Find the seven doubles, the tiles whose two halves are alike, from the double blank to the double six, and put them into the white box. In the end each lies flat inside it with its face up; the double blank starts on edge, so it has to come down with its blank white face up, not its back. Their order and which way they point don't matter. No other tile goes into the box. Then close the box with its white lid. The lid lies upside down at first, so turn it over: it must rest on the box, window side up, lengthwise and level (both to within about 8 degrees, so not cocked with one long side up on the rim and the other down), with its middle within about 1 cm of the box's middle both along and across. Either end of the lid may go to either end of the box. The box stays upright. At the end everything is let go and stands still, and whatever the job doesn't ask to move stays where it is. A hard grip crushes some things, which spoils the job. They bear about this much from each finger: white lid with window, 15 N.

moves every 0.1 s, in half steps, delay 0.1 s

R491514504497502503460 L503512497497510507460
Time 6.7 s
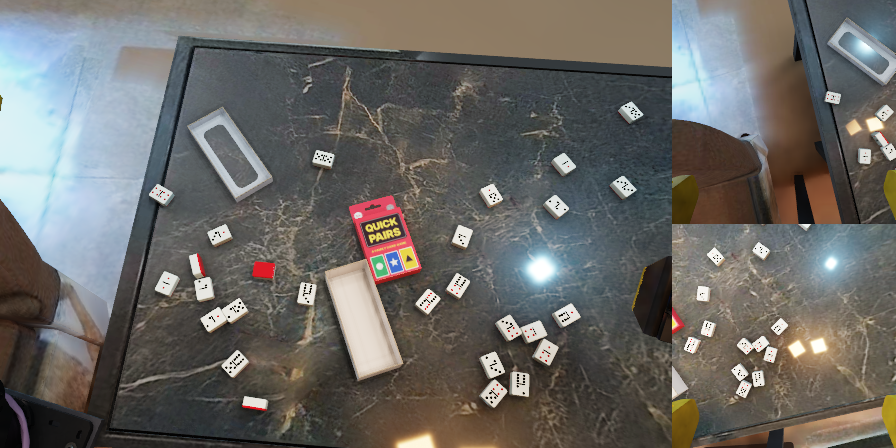C568 R580608275513590541596499472095 L410606324513589543596500472095

R481526508495506505460 L507526494494522511460
R459564519486520511460 L512562489488554529463
R441592528481534516479 L515590484483582545484
R424616537475544518488 L520614481479606552492
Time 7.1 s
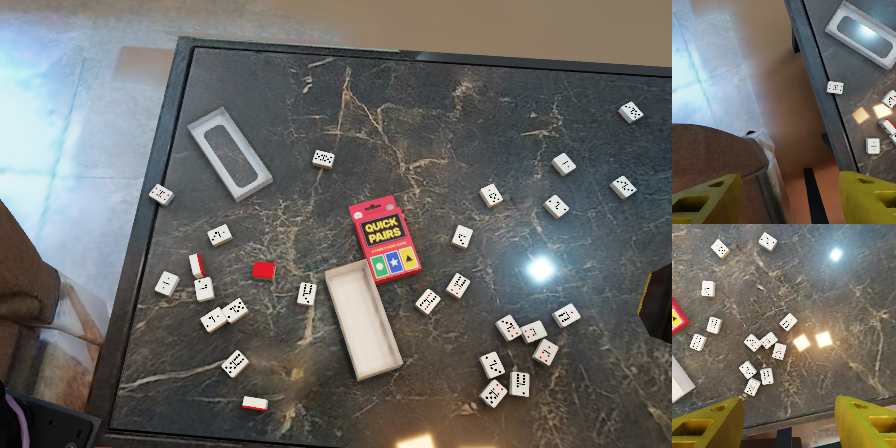C568 R575614277510592537596502470042 L411612323512592538591505459045

R421628542471552519500 L520622481477620552500
R420634544471554517500 L521626483473628545500
R418638545469556517500 L520626481472632539500
R413634544472554514500 L528620477472624531500
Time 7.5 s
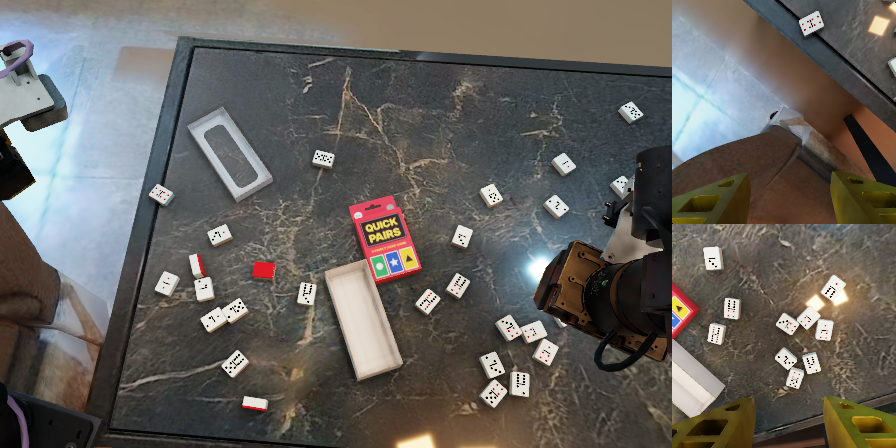C568 R559635282504598518589505455035 L415632319506598518552512416041

R408632547474552512500 L535616472474616522500
R408620545479542509500 L540592467480582513500
R408610545485534505500 L539572465485552507500
R421584534491522504500 L530542469491524504500
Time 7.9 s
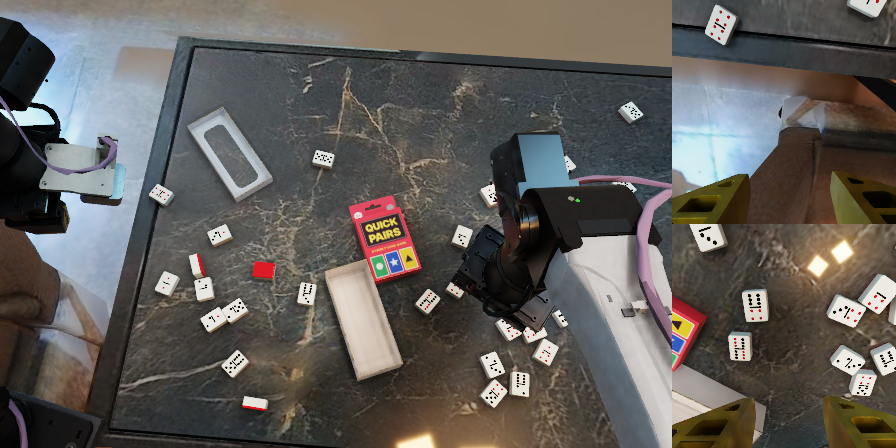C568 R544656290501600502579501438035 L421649315501600503502503400041

R436566524494514501500 L521524475492510502500
R460540513496508501500 L508514480492504502500
R476526503496504499500 L500510482492502502500
R489514496 L498508480491500504500
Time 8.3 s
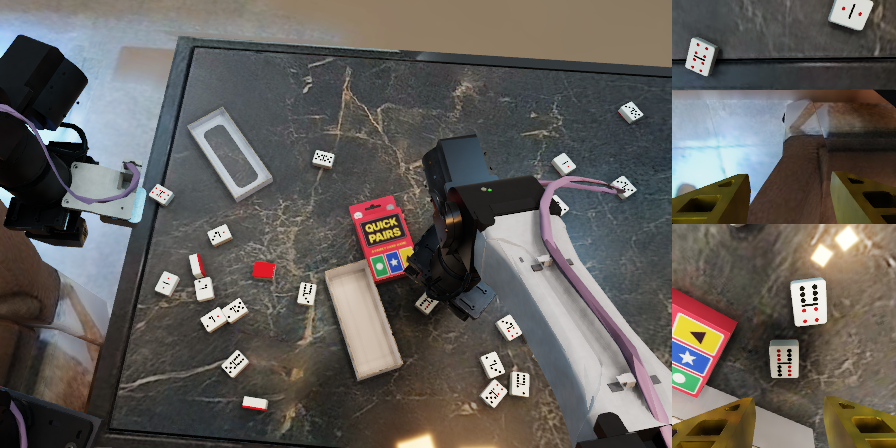C568 R534666294500600500575500434035 L424653314500600503494503400041

R494508493494502499500 L496508480491500504500
R498508490493502497500 L496506480491500504500
R498506490493500497500 L496506480490500502500
R500506490493500497500 L496506482490500502500
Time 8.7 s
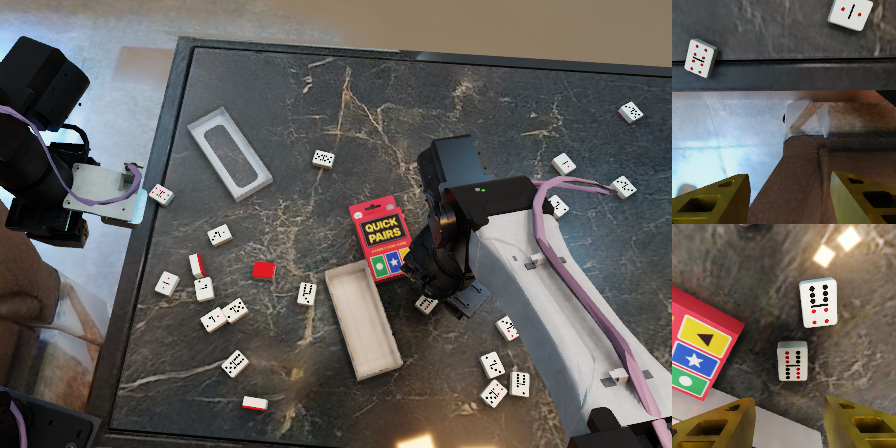C568 R533667295499600501575501434035 L425653313500600503494503400041

R500506490493500497500 L496506482492500502500
R500506490493500497500 L497504486494498501500
R500502492 L498502492
R501500494
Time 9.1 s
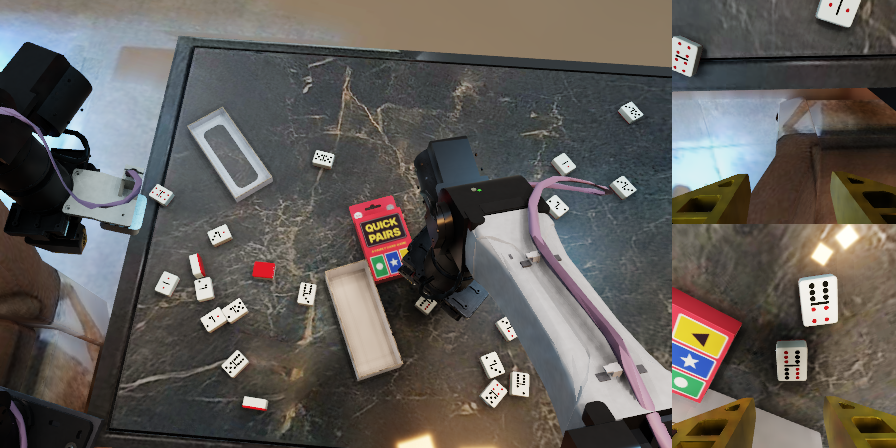C568 R533668294500600499575499434035 L424654311499600499494499400041

R502498498
R502496502
R502496502
R503496503
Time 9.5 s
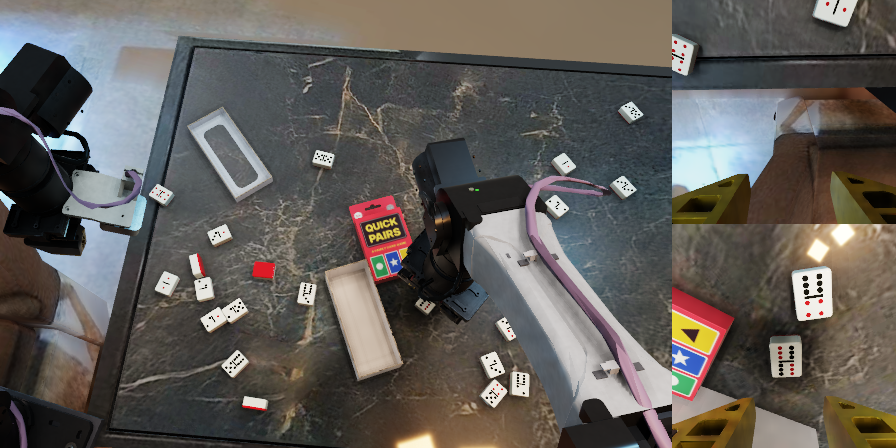C568 R533668293500600497575498434035 L424654311499600499494499400041

R502498502
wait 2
R501512504
R499524504502500502500
R497538507
R497552503502498502500
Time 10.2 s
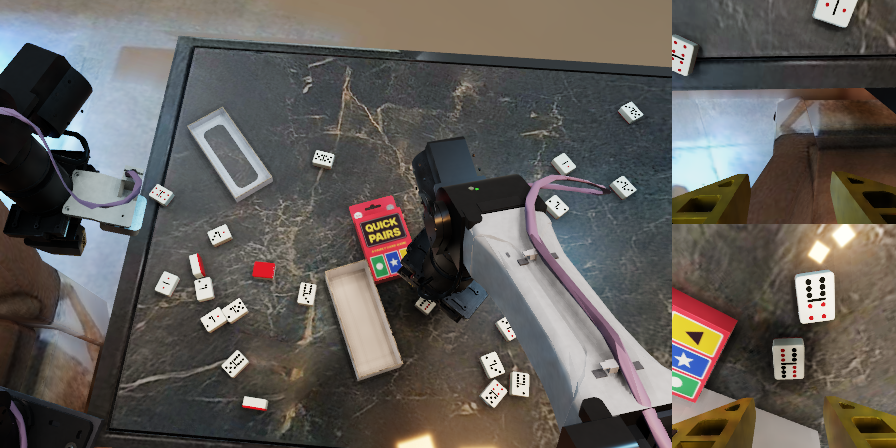C568 R533668294500600498575499434035 L424654311499600499494499400041

R498556498
R499554496
R498544498
R499536496
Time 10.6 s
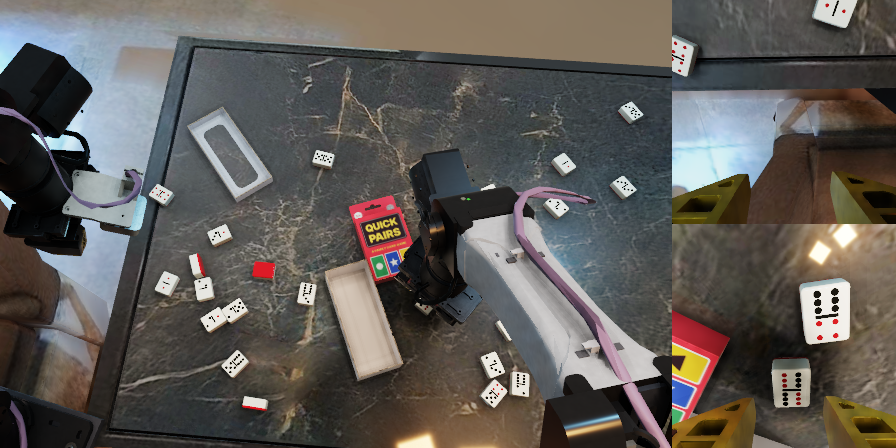C568 R533675294500600498575499434035 L424654311499600499494498400041

R499532494500498500500
R500528492
R500524492
R500520492
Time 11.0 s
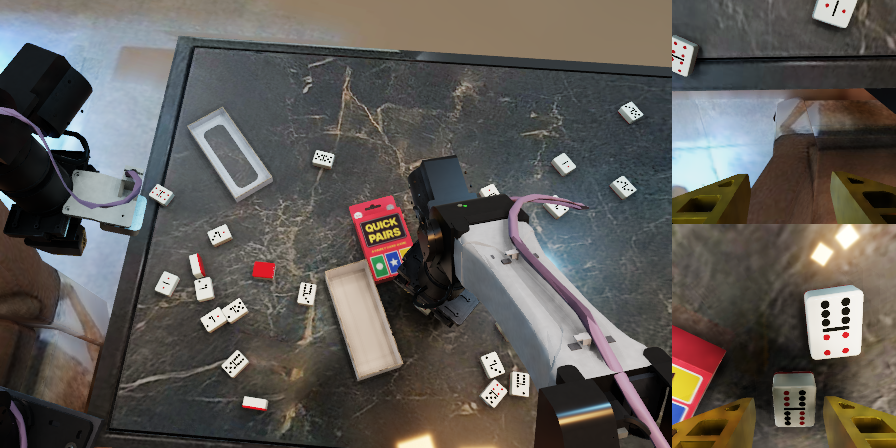C568 R533678294500600499575499434035 L424654311499600499494498400041

R500516492
R500516492
R500514490
R500514490
